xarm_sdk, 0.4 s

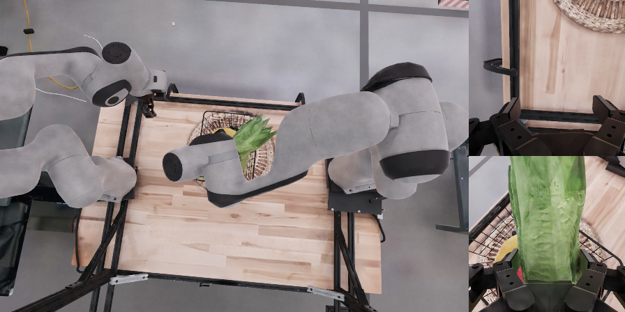R 59 3 227, 30 -43 -85, -86 -51 -4, 69. L 261 285 183, 0 0 -100, -100 2 0, 85. Camera -143 2 1130, 20 -1 -98, -4 -100 0
right.set_servo_cartesian([58.9, 3.1, 226.7, -177.3, -31.3, -60.5])
right.set_gripper_position(687)
left.set_servo_cartesian([260.8, 284.8, 182.6, 179.8, -0.2, -91.3])
left.set_gripper_position(849)

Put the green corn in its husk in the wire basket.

right.set_servo_cartesian([65.1, 2.3, 236.6, -179.8, -31.7, -58.6])
right.set_gripper_position(293)
left.set_servo_cartesian([260.7, 284.9, 182.7, 179.8, -0.1, -91.3])
